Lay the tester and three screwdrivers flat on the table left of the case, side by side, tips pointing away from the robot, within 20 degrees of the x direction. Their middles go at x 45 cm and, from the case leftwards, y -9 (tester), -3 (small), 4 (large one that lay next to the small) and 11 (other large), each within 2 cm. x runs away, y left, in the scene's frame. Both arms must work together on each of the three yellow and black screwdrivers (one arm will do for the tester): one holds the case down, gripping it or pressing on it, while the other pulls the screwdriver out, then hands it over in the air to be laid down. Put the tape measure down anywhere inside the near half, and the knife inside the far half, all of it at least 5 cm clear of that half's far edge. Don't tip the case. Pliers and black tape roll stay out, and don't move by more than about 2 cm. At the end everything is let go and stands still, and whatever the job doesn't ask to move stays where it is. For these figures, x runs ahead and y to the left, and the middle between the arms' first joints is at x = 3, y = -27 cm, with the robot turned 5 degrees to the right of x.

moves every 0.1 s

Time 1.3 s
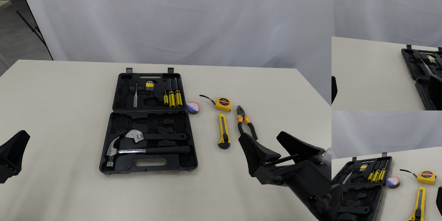C548 R554570297472519594594524523099 L425572292504516599599486498100

R499497502499499498500 L502493503497501499491
R497495504498498495500 L503487505495501498491
R495490508496496491500 L506475512490502497487
R494485512494495487500 L510467517487503496491
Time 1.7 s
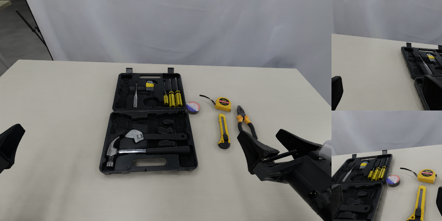C548 R553569298472523593595522523099 L426567294505522597599485498085

R494485512495494486500 L511468518487504496495
R494487513495493485500 L513471523487503496491
R495488515494493485500 L515476527485503496491
R496488517494493485500 L516476531484503495495
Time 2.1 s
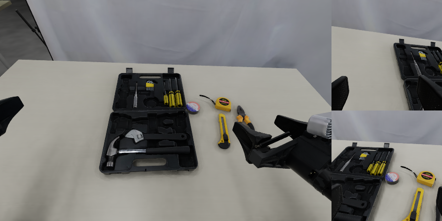C548 R550565302470534589595508529099 L430557301511537592598480497074

R498491512496495489500 L511483522489502497500
R497492513496495490500 L512488524489502498492
R497493516494494489500 L515491529488502498493
R497492519493494487500 L519489536486503497500
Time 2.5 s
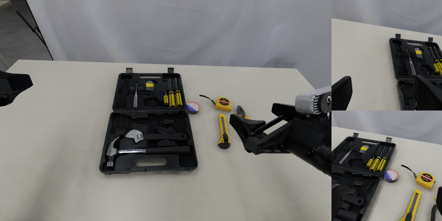C548 R549562306468542585594500535099 L433552310513548587597477498067

R499494515496495489500 L514491527490502497500
R499496516496495489500 L515495527490502498493
R498497518494494489500 L518499531489502498493
R498496522493493487500 L522500537487502498500
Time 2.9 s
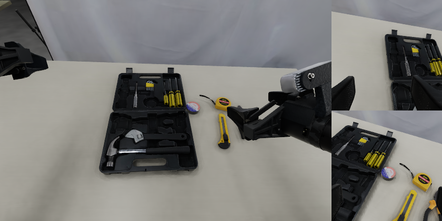C548 R548561311469551580591492540099 L438550321516558580597475499060

R499497517495494490500 L517501528491501498500
R500499517495494490500 L517504527491501498493
R500501520494493489500 L519508530490501498493
R501501524494493487500 L523509535488502498500
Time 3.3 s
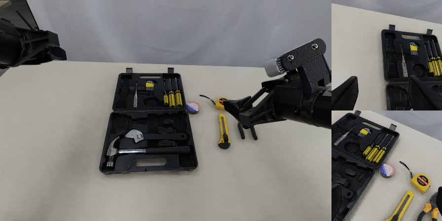C548 R547561317469559574587486547099 L443552331517566573597474501054

R502501519496495489500 L519508526491502498500
R503503519495494490500 L519511525491501498494
R503505522493493490500 L521514526490501499494
R502505525493491488500 L525517531489501499500
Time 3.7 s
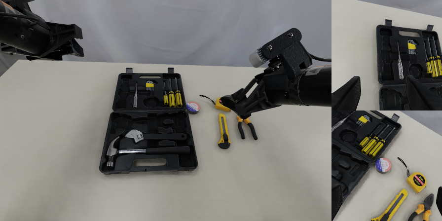C548 R547563324471568567581481555099 L449556341519573565596473502048

R503504519495494491500 L520514523492501499500
R505507520495494490500 L519517522492501499494
R506509522494493489500 L521520523491501499494
R507511526492492488500 L525525526490502499500
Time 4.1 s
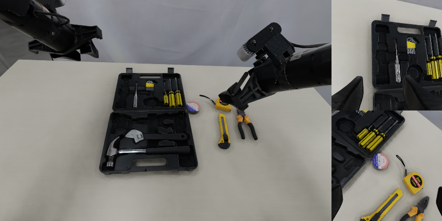C548 R548566330474575560575477562099 L454562349519579558596474504042

R506508520494494491500 L520520519492501499500
R507510520494494491500 L520522517492501499494
R508513522493493491500 L521524518491501499494
R510516525492491489500 L524529521490501499500
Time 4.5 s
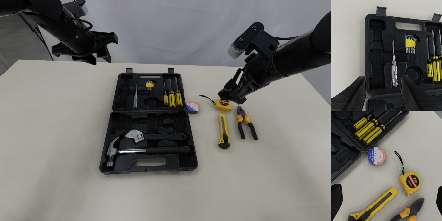C548 R549570337477582552568475569099 L460570356520584550597474505037

R509512519494493492500 L520523514492501499500
R509514518494493492500 L520525512492501499494
R510517520493492491500 L521528513492501499494
R512521524491491490500 L523533515491501500500
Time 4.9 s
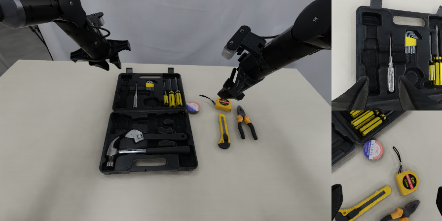C548 R550574342479587545561475575099 L464578361520588544597475506031

R511517518493493492500 L519526510493500500500
R512518517493493492500 L518528508493500500495
R513521518492492492500 L519530508492500500495
R514525521491491491500 L521535510491501500500
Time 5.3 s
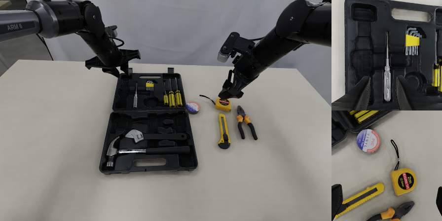C548 R553582349483592535551478583099 L470590365519591536597477508027

R512520515493493493500 L517528506493501500500
R514524514492493492500 L517528504493501500500
R516528516491491492500 L518529504493500500500
R517531518490491491500 L518529504493500499500
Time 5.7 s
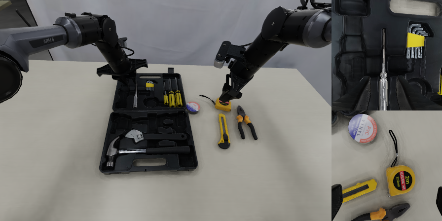C548 R556591354488596525542482589099 L475600368519594529597478509027

R518531515490491492500 L514523501494500499500
R516527511491492493500 L510514499496500499500
R515522509492493494500 L508507499
R513518507494494495500 L507504499498500499500
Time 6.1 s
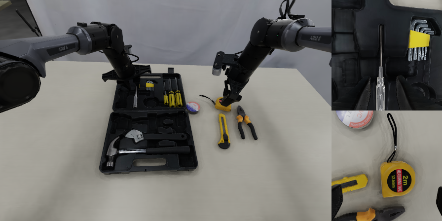C548 R559600358493599515534488593099 L477605368519595526597478510027

R511514506495495496500 L506503499
R510510504496497497500 L505503499
R509508503497497497500 L505502498
R508508503497497498500 L505501498
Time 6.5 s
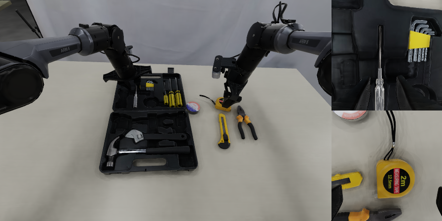C548 R561603360495599511530491595099 L477606369519595525597479510027

R508508503497497498500 L505500498
R508508503497497498500 L505500498
R509508502497498497500 L504500498
R508506502498498498500 L504500497
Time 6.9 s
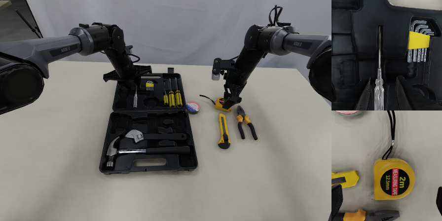C548 R562606361496600509528493596099 L477606369519595525597478510027

R507503501 L504501497
R505501501 L505501497
R505500501 L504500498
R505500500 L504501498
R505500500 L504501497
R505500500 L504500498
R505500500 L504501498
R505500500 L504501497
R504500500 L504500497
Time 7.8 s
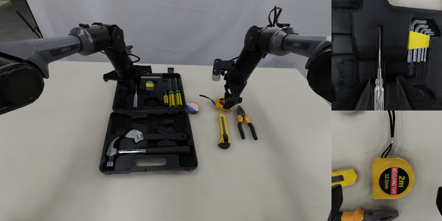C548 R562606361496600508527493596099 L477606369519595525597478510027

R504500500 L504501498
R503501500 L504501498
L504501498
L504500497
L505500497
L504500498
L504500498
L504500498
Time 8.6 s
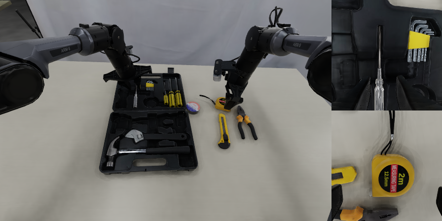C548 R563607361497600508527493596099 L477606369519595525597478510027

L504500498
L504500498
L504501498
L503501498
L502501499
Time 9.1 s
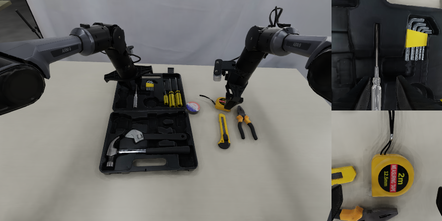C548 R563607361497600508527493596099 L478606368519595524597478510027

hold
hold
hold
R499501502500500501475 L500500501
R498502504500500503475 L500501502
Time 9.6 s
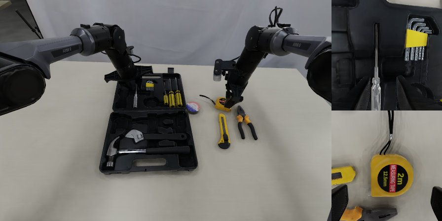C548 R563607361497600508526493596082 L478606368519595524597478510027

R498505507499500506485 L499503505500500500494
R497506508499500509500 L498505507500500500494
R496506507499501508500 L497507507
R495505504499501506500 L496508506
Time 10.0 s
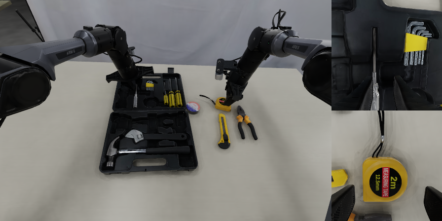C548 R564609364491599507527496596073 L479608370520595524597478510021

R495507502498501504500 L496510505
R496510501498500503500 L497511504
R497514500497500502500 L496511504
R497515499496500501500 L496510504
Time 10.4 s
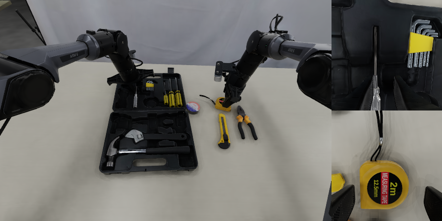C548 R563613364489599504527499596073 L479611370519595523597478510021

R497512500497501501500 L496510504
R497510500497501501500 L496511503
R497509500 L496511503
R497508500498500501500 L496510503
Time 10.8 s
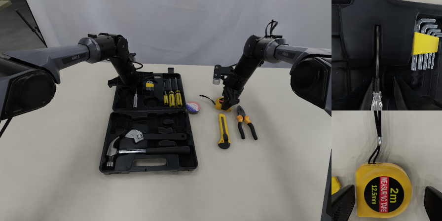C548 R563616364489599501527502596073 L479613370519595523597478510021

R497506499498500501460 L496510503
R497503500499501501460 L496511503
R497501500499501501460 L496509503
R497501500500501501460 L496508503
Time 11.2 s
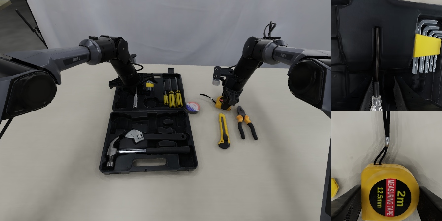C548 R563617364489599500527503596056 L479615370520595524597477510021

R497501499500501501460 L495509501
R497501499500501501460 L495509501499500501479
R497501499 L495509501499500501479
R497501499 L496508500499500501492
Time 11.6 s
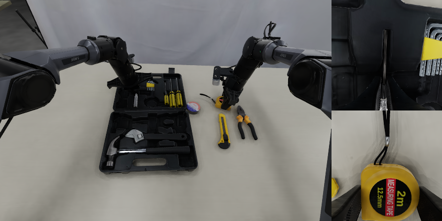C548 R563617364489599500527503596056 L478615371520595524597477511004

R497501499 L498507499
R497501499 L498507499
R497501499 L498507499
R497501499 L498507499
R497501498 L498507499
R498501499 L498507499
R498501499 L499506500
R498501499 L499506500
R498501499 L499506500
R498501499 L499506500
R498501499 L499506500
R498501499 L499506500
R498501499 L499506500
R498501499 L499506499
R498501499 L499505500
R498501499 L499505500
R498501499 L499505500
R498501499 L499505499
R498501499 L499505499
R498501499 L499505500
L499505500
L499505500
R499492499501500500490 L499497499
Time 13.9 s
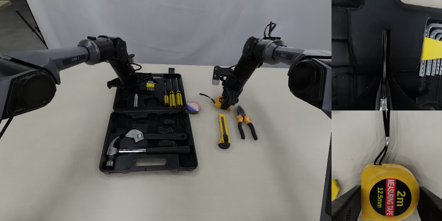C548 R563617364488599500527503596056 L478615371520595524597477511004

R499484499503500500490 L499489499
R500470500506500500490 L499474499
R500456503510499500490 L499460499
R501457505510499500490 L495457498
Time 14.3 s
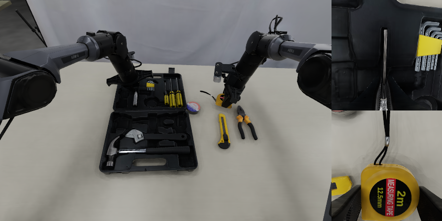C548 R562612362488599502528501596056 L478612370519596522597478510004

R501464505509499500490 L492458497
R494476499505499499490 L479465491503500502496
R486483494503498499490 L468470486503500504496
R486487495502498499490 L469476488503499504496
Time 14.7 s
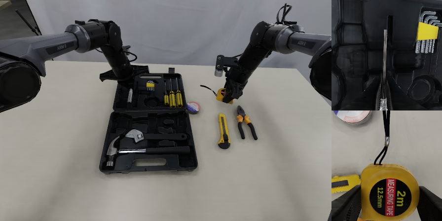C548 R559604361487599506527497596056 L473604365517597519598481510004

R478488492502497499490 L465483489504499505496
R472488488502496499490 L463486488504499506496
R468487484502496499490 L459488484504499507496
R478488491502497499490 L470487491504499505496
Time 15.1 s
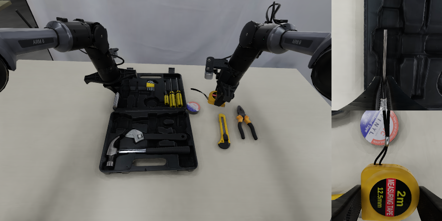C548 R549603355487599504523499597056 L462604359510598519599488511004

R476490491502496499490 L471492492504500504496
R474492489502496498490 L469497491504500505496
R468493485501495498490 L464502487504500506496
R475492490502496499490 L472498492505499505496
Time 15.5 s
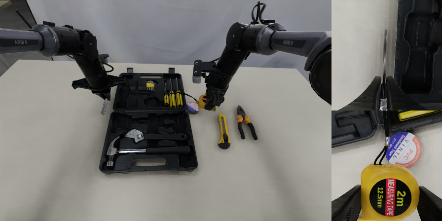C548 R540603349487599502518501598056 L453608354504598518599494511004

R475493490502495499490 L474500493505500504496
R474494489502495499490 L474504493505500504496
R468495486501495499490 L471510491504500504496
R475494491502496499490 L477505495504499503496
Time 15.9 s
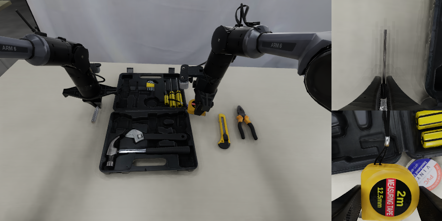C548 R530603343488599499512502599056 L446613349500598518599498511004

R474495490502496499490 L483503499504499502496
R472496488502495499490 L487502501505500501496
R467497486501495499490 L488504501505500501496
R475496491502496499490 L490501502504500500496
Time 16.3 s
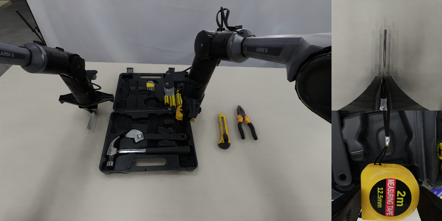C548 R520604337489599497507504600056 L442618347498598519599500511004

R475498490502496500490 L493499504504500500496
R473502489501496500490 L495499504504500500496
R471503488501496500490 L496501503
R473507490502497500490 L496503502
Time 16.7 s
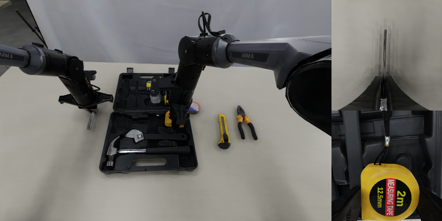C548 R511605332489599496503505600056 L442618348499598522599499510004

R477513492 L496504501
R487514498 L496504500
R494513503 L495504499
R499508505 L495504498499499501523
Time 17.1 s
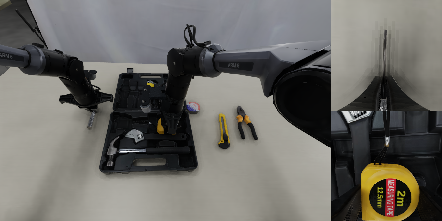C548 R507610329490599495502505600056 L442618349499597523600499510004

R500505506 L495504497499499501523
R500502505 L496504497499499501517
R499500505 L497503497
R499500505501499500522 L498494497
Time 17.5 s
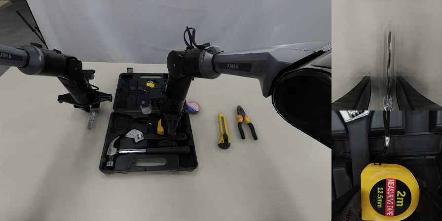C548 R507611329490599496502504600057 L441618349498597523599499511026

R500500505501499500522 L498485496
R500499505501499500518 L498471496
R499498506 L498457498
R499497506 L499453501
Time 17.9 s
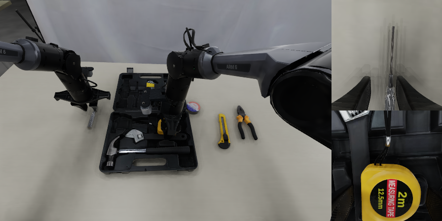C548 R507612329490599495502505600077 L440613348497598520599501511027

R499486506503500501500 L501455503
R499474506504500502500 L501461502
R499461508505502502495 L501471501
R500452510505505502495 L501479501
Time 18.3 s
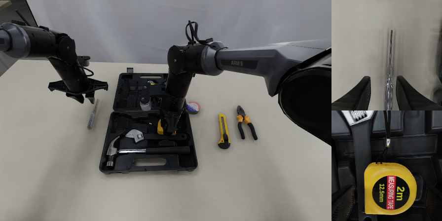C548 R506606329488599497503503600074 L440605348497598520599501511027

R501461514504512502491 L501485501
R504473516503517501494 L501487501
R507486519503521500491 L501487502503500499500
R508492521503524500494 L501487502503500499500
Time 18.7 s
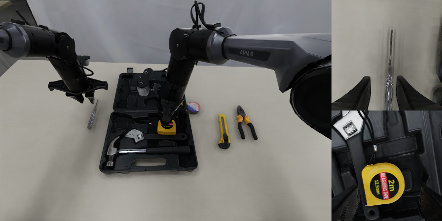C548 R506599332486599500521503598062 L440605348496598520599501511027

R508495522503525500491 L501487502
R508497523503525500493 L501487502
R508498524503525500491 L501487502503500499500
R507498525503525500494 L501489501
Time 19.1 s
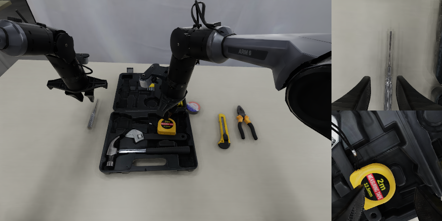C548 R508600335488599503547503588051 L440603348497598521599501511027

R506498526504525500491 L500493501
R506498526504525500493 L500497500
R507498526504526500491
R507498526504526500494
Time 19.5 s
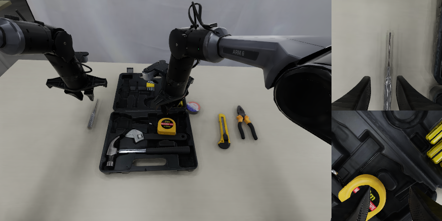C548 R509601340490599506570503572039 L440602348497597522599500511027

R507498526504526500491
R508498525504525500493
R508498525503525500494
R508499525503525500500
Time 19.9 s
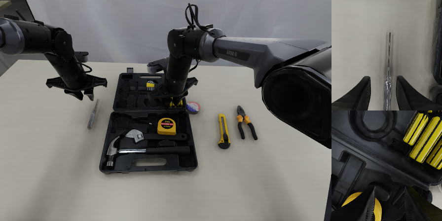C548 R509602344492599509585502552030 L440602348497597522599500511027

R509501525503525500500
R510502523503523499500
R509501519502517499500
R509500518502514499500
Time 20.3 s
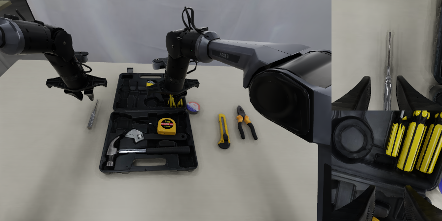C548 R510605350494599512596502529029 L440602348497597522599500511027

R508499516502512499500
R508499516502511499500
R509500515502510498500
R508498514503508498500
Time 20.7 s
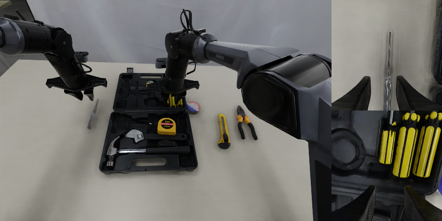C548 R511607352496599512599502517029 L440602348497597522599500511027

R508498513503508498500
R508498514503508499500
R507497512502506499500
R507496510502503499500
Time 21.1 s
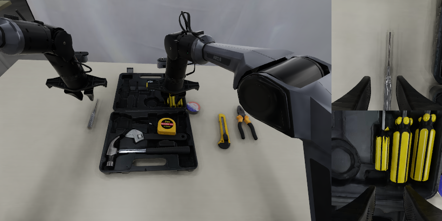C548 R511608354497599513600502510029 L440602348497597522599500511027

R507494509
R507494508
R506494508
R506494508
R506494508
R506494508
R506494508
R506494508
R506494508
R506494508
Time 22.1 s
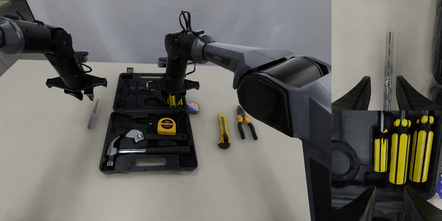C548 R512607355497599513600502509029 L440602348497597522599500511027

R506495507
R504497504
R502499502
hold
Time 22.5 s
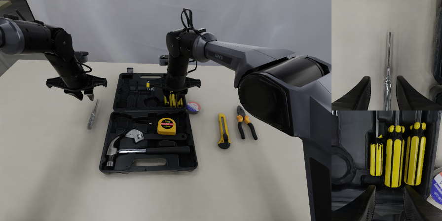C548 R513607356498599514600501509029 L440602348497597522599500511027

hold
R501501500 L506500502500500497493
R501502500 L511500503500500494493
R502504500500501499495 L524499507500500488489
R503506498500502499495 L533501510501501484492
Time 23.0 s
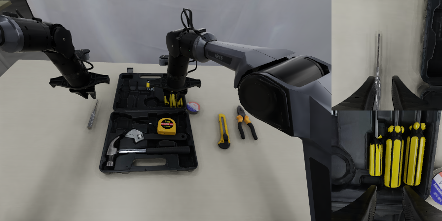C548 R513607356498599514600501508026 L445600350505597523599492511015

R503508498 L541502513501501480491
R502509498500502500500 L544505514501501478495
R501507499 L533505512501501484500
R500507500 L533505512501500484493
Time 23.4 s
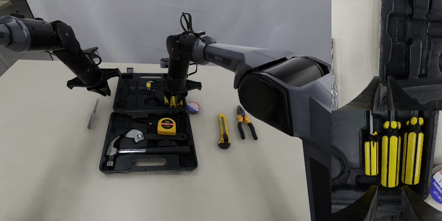C548 R514609355499599514600500507025 L456599353525594524596472510006

R500508500 L536505514502500483493
R500506500 L529505512502500486500
R500509500 L529512512501500487500
R500511500 L532518512501500488500
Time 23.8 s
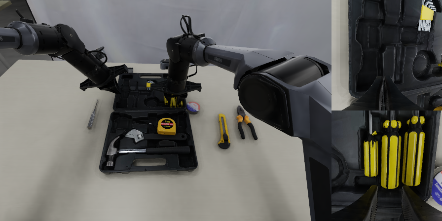C548 R514610355499599514600500506025 L467600356541588525589456510000

R500514500 L530527511501500491500
R500516500 L526533509501500495500
R500512500 L516526506
R500512500 L508526502
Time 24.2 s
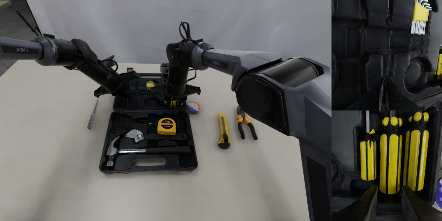C548 R514614355499599514600500506025 L474607359546585526586450510000

R500512500 L503526500
R500510500 L501523499
R500509500 L499524495
R501510499 L498523493
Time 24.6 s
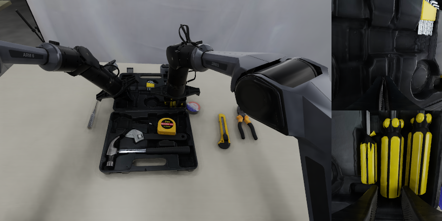C548 R514615356498599515600501506024 L474611359547584527586449509000

R501510498 L497522492
R501510498 L497523491
R501509498 L496525490498501502500
R501509498 L495527488497501502500
